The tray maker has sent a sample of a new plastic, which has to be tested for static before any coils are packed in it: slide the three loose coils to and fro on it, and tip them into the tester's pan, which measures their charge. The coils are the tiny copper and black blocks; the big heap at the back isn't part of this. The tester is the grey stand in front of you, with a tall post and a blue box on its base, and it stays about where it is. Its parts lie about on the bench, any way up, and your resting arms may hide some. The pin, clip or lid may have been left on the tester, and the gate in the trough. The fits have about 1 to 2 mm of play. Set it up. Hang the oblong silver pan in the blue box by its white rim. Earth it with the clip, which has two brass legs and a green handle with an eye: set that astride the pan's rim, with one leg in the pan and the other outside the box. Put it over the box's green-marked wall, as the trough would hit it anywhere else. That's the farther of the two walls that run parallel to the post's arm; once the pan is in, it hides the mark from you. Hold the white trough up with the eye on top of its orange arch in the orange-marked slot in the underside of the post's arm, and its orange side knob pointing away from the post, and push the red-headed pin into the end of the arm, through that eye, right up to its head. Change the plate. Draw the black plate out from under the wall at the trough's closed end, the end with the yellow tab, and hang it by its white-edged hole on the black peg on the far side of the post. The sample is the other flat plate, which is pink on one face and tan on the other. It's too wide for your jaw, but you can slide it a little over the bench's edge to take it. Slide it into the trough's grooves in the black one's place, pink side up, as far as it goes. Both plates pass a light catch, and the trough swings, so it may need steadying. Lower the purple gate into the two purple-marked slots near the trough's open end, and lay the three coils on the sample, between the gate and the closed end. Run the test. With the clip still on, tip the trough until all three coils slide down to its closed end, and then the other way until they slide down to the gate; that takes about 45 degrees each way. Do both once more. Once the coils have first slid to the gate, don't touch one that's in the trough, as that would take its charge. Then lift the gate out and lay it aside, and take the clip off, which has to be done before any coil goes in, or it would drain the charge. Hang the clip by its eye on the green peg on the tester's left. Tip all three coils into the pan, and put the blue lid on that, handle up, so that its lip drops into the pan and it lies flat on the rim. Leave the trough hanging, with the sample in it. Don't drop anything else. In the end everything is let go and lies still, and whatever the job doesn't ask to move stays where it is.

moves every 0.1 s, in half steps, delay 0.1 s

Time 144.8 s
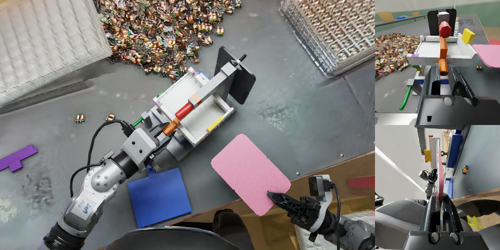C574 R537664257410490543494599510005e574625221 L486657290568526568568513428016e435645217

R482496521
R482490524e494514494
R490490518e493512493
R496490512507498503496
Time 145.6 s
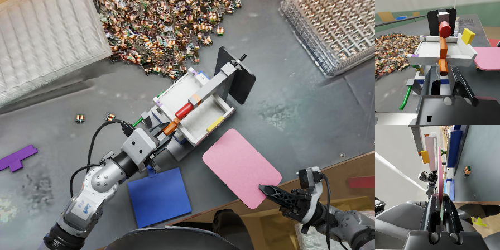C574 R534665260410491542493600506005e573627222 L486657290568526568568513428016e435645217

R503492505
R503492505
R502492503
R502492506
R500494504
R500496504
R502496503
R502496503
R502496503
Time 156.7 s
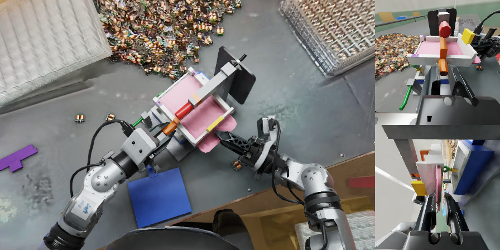C574 R511660287412490546493599509015e558641231 L486657290568526569568513428016e435645217

R500500496
R500498496
hold
hold
hold
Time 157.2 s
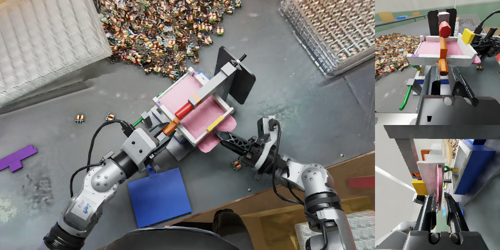C574 R511660287412489545493599510015e559640231 L486657290568526569568513428016e435645217

hold
hold
hold
hold
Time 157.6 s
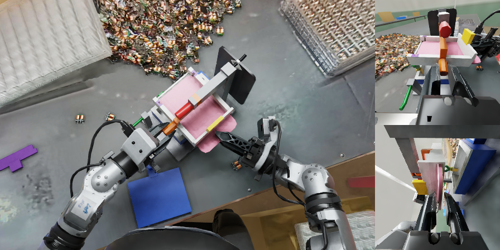C574 R511659287411489545493599510015e559640231 L486657290568526569568513428016e435645217

R500500500500500500485
R500502500500500500485
hold
hold
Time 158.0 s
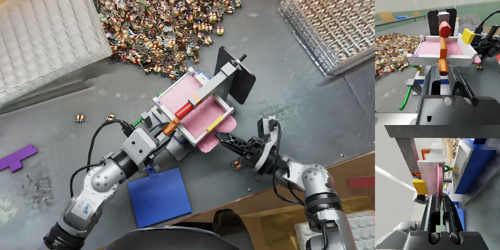C574 R511659287411489545493599510005e559640231 L486657290568526569568513428016e435645217

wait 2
R497500502
R494500506
R491500508
R490500511
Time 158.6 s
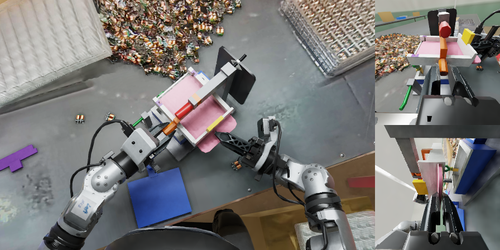C574 R511659287411489545493599510005e559641231 L486657290568526569568513428016e435645217

R493500507
R494500506
R500500500
hold
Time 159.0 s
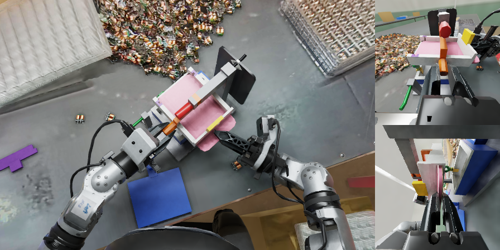C574 R510659287411489545492599510005e558641232 L486657290568526569568513428016e435645217

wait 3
R500500500500500500518 L500500500500500500535
R501500502500500500518 L500498500500500500535
R516500492501500502514 L488492489502500499528
R532502484 L476488477502500499508
R544506476 L469478470
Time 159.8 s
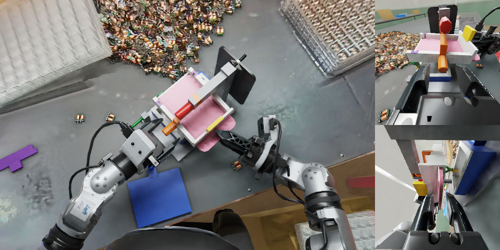C574 R512659287412489545493599510022e559640231 L484658289567529569568512428049e434644216

R545508474 L471468473507500496500
R540496462513500482500 L464476459503502498500
R536482453527500464500 L455488445502504499500
R530466450540500451500 L495502444495510503500
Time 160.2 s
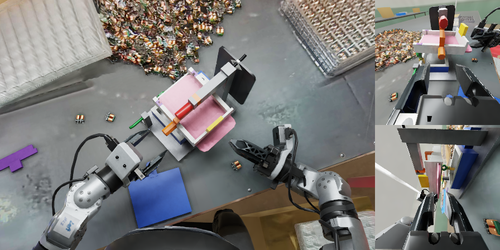C574 R520661281411493545499599512022e564637226 L477658281567530568568511428049e430640209

R526454459547498451500 L540508455494514506500
R523454469549500450500 L577520460489518509500
R521456477547500448500 L585534462484518512500
R516458488547500448500 L588538463483518511500e529538531
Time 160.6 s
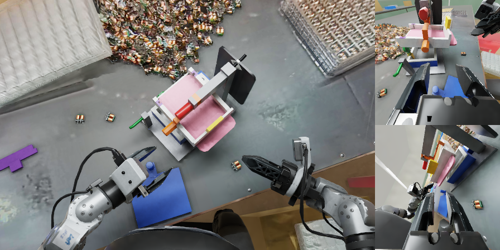C574 R525656273411510545527590535022e570631213 L483660274571536561562510422049e430638206

R513458494546500446500e509474459 L588540460481516512500e538542533
R512462500546500446500e503478465 L589540462483516514500
R512462504546502446500 L591538463484516515500
R509466511545502445500 L592532481486514511500
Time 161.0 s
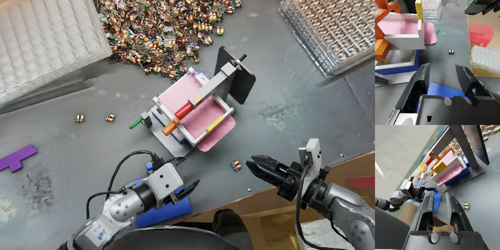C574 R527650271416524549551566555022e572626206 L499666269573546550554506416049e436645213

R506464517545502445500 L592528498487510509500
R501464528545500445500 L573524510491506508500
R498466534545502445500 L558520513494504506500
R497472535538502452500 L534518509
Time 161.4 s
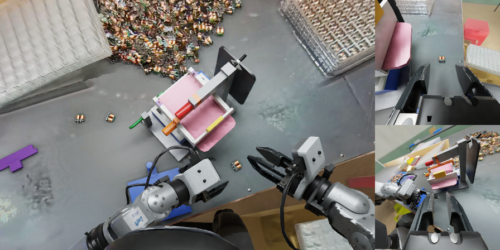C574 R527644274426536557567531568022e574622205 L513669270574552543549503413049e447651223

R496478531532502461500 L523516506
R501488523521502470500 L514514503
R503496515515502479500 L518506505
R505502508506502487500 L515498505
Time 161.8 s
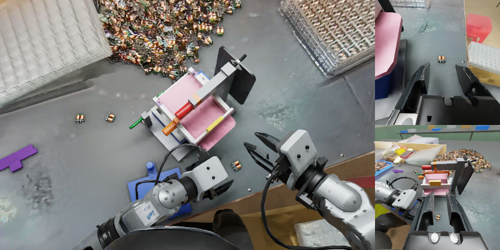C574 R525639279433539563570504572022e575621209 L516673271572555542549502413049e450652225

R508504505503502493500 L511494502
R507504503 L508492502
R507504503 L510490501
R507504503 L509492499
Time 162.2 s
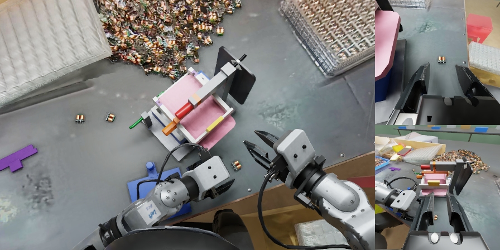C574 R525639280435540564570500571022e576621210 L517674272573555542549502413049e451652225

R507502503 L509490499
R507502503 L507490500
R507502503 L507490500
R507502503 L507490500
R507502503 L507490500
R507502503 L507490500
R507502503 L507492500
R507502503 L506494501
R506502501 L506496501
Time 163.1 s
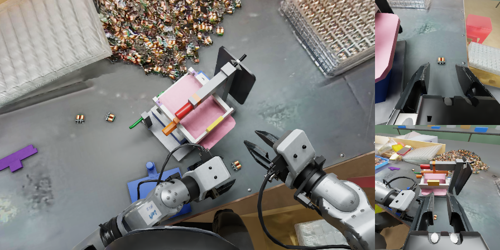C574 R525639280435540564570499571022e576621210 L517673272573554542548503412049e451652225

L504496500
L503498501
hold
hold
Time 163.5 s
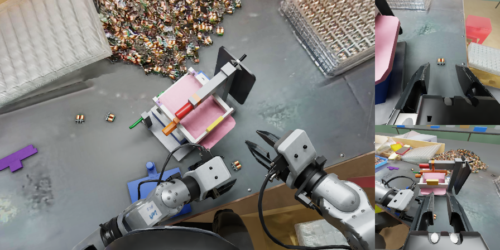C574 R526640280436541565571499571022e576621210 L517673272573553542548503412049e451652225

L513510506
L522520512500498500500
L525526513
L514520507
L510518505
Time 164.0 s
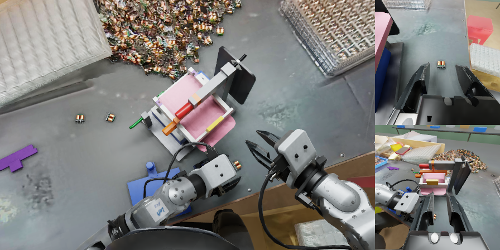C574 R526639280436541565571499571022e575621209 L521676273573553543549503413049e454652226

L510516505
L512516507
L510512505
L509510503
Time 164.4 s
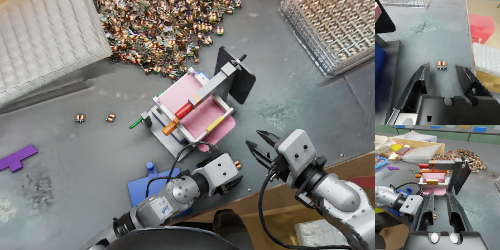C574 R526639280436541565571499571022e575621209 L522678274573554543549503413049e455653227

L509510503
L508510505
L508510505
L507508503
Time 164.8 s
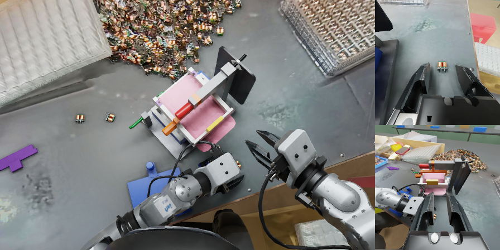C574 R526639280436541565571499571022e575621209 L523680275573554543549503413049e456653227

L506504501
L504500500
L504498500
hold
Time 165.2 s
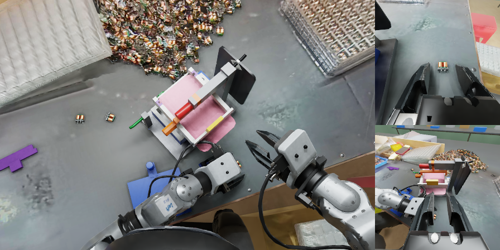C574 R526639280436541565571499571022e575621209 L524681275573554543549503413049e456653228

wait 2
L502500499500498500460
L502500499500498500460
L500502500500500500463
L499502498498500501482
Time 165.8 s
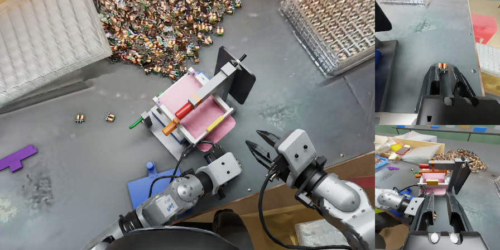C574 R526639280436541565571499571022e575621209 L524681275573553544550503413018e457653228

L501502497498500501483
L499502498498500501483
hold
hold
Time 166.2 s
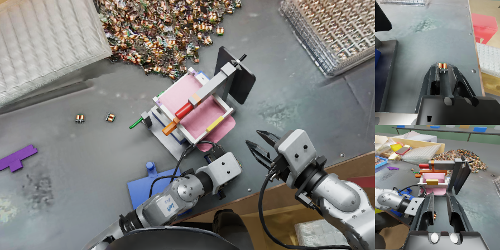C574 R526639280436541565571499571022e575621209 L524681275572553544550503413018e456653227

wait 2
L487494487
L474488478
L464480466
L463472464
L434462471502502499490
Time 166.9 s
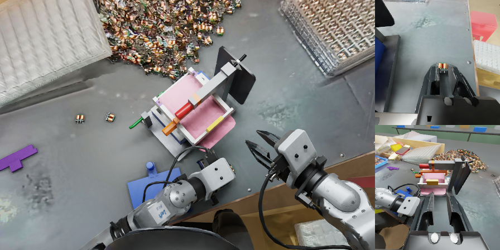C574 R526639280436541565571499571022e575621209 L519679271571555543550503413018e452652224

L406454480502506499490
L386448485502506499490
L387442487502508496490
L389438493504506495490
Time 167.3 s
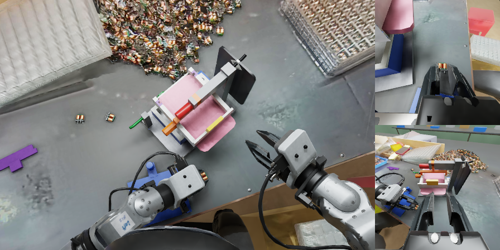C574 R526639280436541565571499571022e575621209 L501674267571557541547505412018e438647218

L387434499504508495490
L401418523507508496490
L412406547508508497490
L434396571506508498490
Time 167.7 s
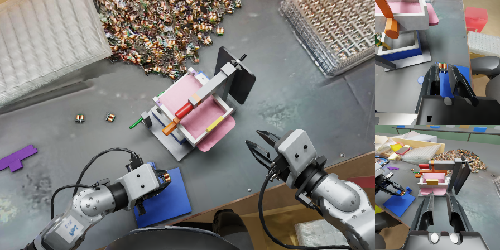C574 R526639280436541565571499571022e575621209 L482664267573557537543505410018e425635214

L444398579503508501490
L454406587499506503490
L457412589498506504490
L492440598498508504490
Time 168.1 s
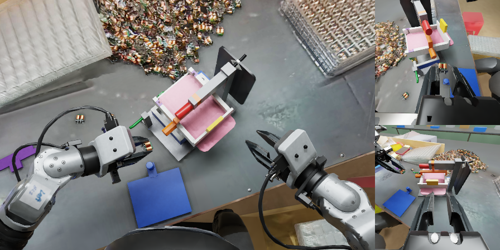C574 R526639280436541565571499571022e575621209 L475646281575556534535510407018e421628227

L523468602496510505490
L553500601493512507490
L560520601493510512490
L552526585496506512490
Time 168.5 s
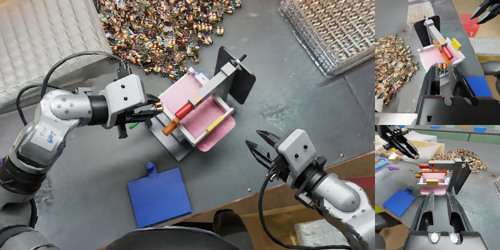C574 R526639280436541565571499571022e575621209 L483638298578557526524510404018e427623247

L538520573499504510490
L518520550502498506490
L510520534
L502514522504494500490
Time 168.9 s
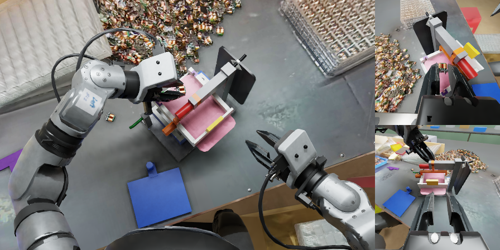C574 R526639280436541565571499571022e575621209 L492644307576562520518509402018e437623258

L504508521506496498490
L497498518506496498490
L495492518505496497490
L491486515505494497490
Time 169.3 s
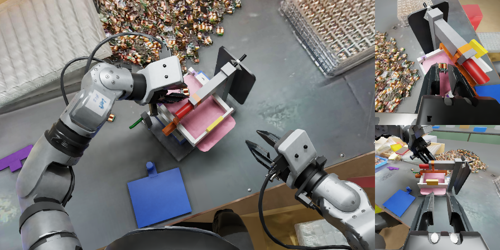C574 R526639280436541565571499571022e575621209 L494648308575563519518509402018e439624258

L491484515505494497490
L493482514505496497490
L493482514505496497490
L493482514505496497490
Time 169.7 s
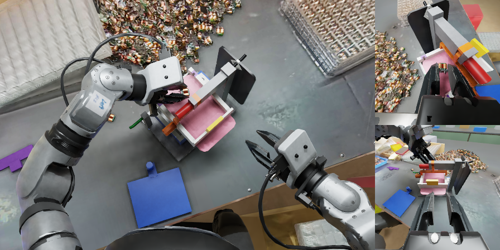C574 R526639280436541565571499571022e575621209 L494648308575563520518509402018e439625258

L493482514505496497490
L493482514505496497490
L493482514505496497490
L493482514505496497490
L495486510
L497492507
L498496504
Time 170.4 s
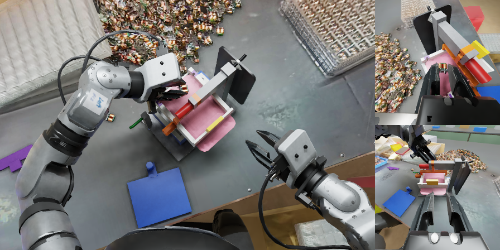C574 R526639280436541565571499571022e575621209 L493647309576562522520510402018e439624258

L498496504
L498496504
L498496504
L498496504
L499496503
L499496503
L499496503
L498496501
L498496501
L498496501
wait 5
L508512505
L515524509
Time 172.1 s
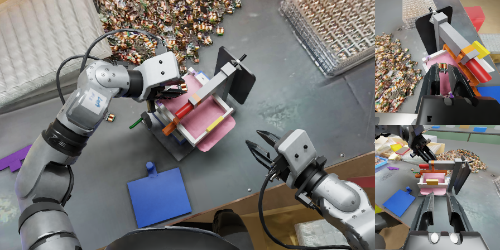C574 R526639280436541565571499571022e575621209 L493646310576561522520511403018e439624258

L516532511502498499490
L513528509
L510524505
L511524502
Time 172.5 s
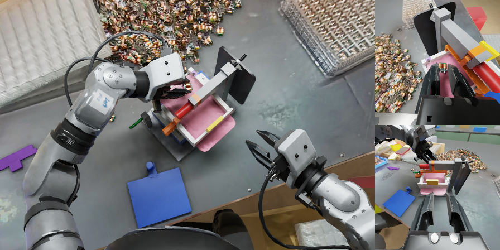C574 R526639280436541565571499571022e575621209 L495649311576560524521512403018e441626258

L510522501
L507520500
L506520498
L506520498
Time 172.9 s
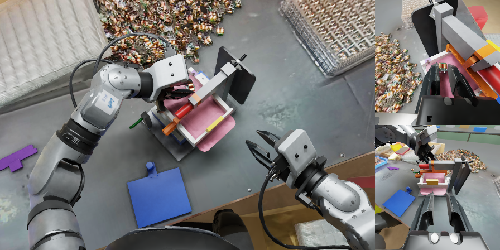C574 R526639280436541565571499571022e575621209 L497651312576560524521512403018e443627259

L509520499
L507518500
L503514498
L502510496
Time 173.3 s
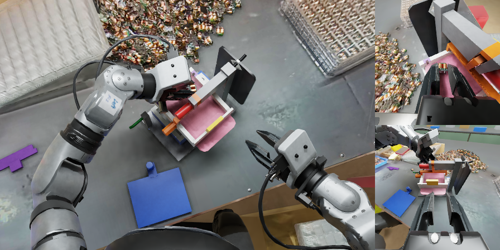C574 R526639280436541565571499571022e575621209 L498653312576560524521512403018e444627259

L502508496
L502508496
L502508496
L502508496
L502508496
L502506496
L502504499
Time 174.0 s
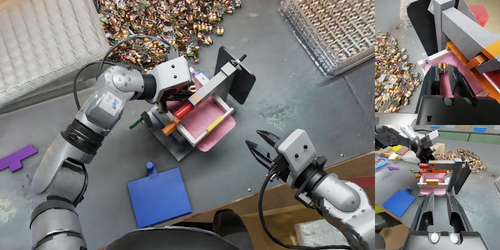C574 R526639280436541565571499571022e575621209 L498654312576561524521512403018e444628259

hold
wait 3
L502500499500500500514
L502500499500500500507
L491484497500500500505
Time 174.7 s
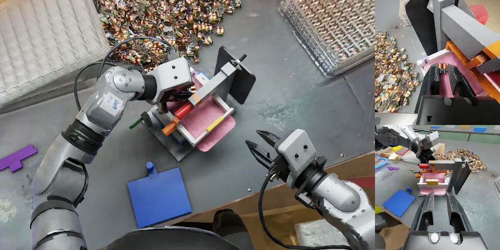C574 R526639280436541565571499571022e575621209 L498654312576561524521511403022e443628259

L480468491
L472452490
L474444488
L449432480
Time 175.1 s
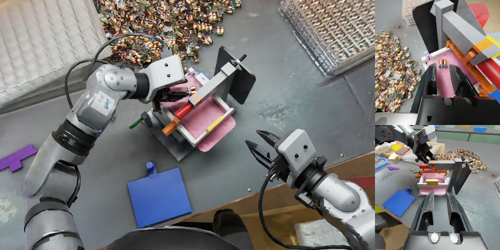C574 R526639280436541565571499571022e575621209 L494650311575562525522512403025e440626258

L423420473
L397440469496486498500
L392470465491474497500
L396520467489454498500
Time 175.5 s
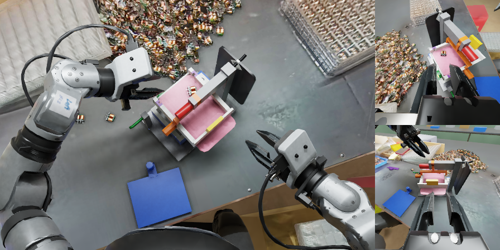C574 R526639280436541565571499571022e575621209 L479640307573563527527511404025e431621252

L407546477490442499500
L413564482491436501500
L409566487492434503500e489544431
L405568490493432504500e498548435
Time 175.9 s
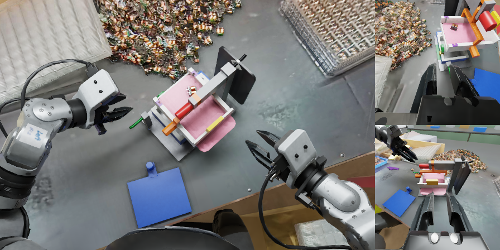C574 R526639280436541565571499571022e575621209 L462652301560567544557503418025e423625239

L401570490493430507500
L409558495494440509500
L425550494494452506500
L456540502496474505500
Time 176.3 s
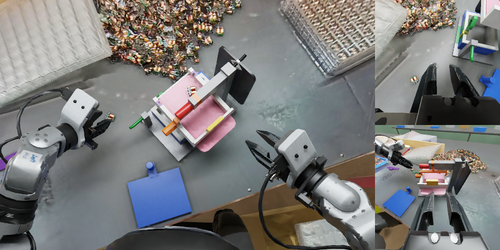C574 R526639280436541565571499571022e575621209 L448664298539571559583501444025e424633229

L478540507498486504500
L494534509
L500532507
L498520504
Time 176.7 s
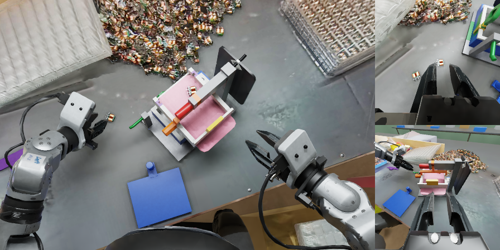C574 R526639280436541565571499571022e575621209 L445670299533572561587501451025e426636228

L497512499
L495506496
L495504496
L495504496
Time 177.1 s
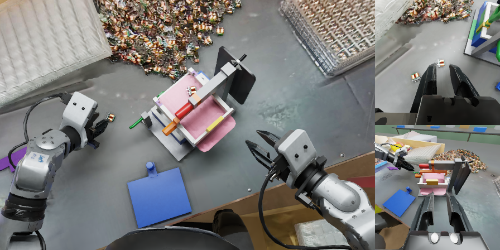C574 R526639280436541565571499571022e575621209 L445671300533572561587502451025e426636229

L495504496
L495504496
L495504496
L495504496
L495504496
L497504495
L497504495
L498502497
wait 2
L500516504498502501515
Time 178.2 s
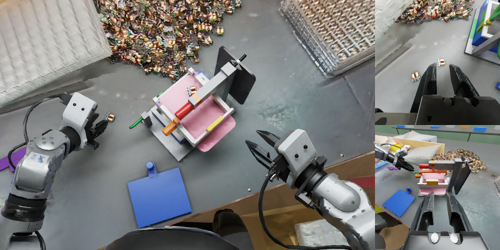C574 R526639280436541565571499571022e575621209 L445672299533572561587502452025e426636229

L503528508498504501515
L501532509500504500509
L505528508
L506522510
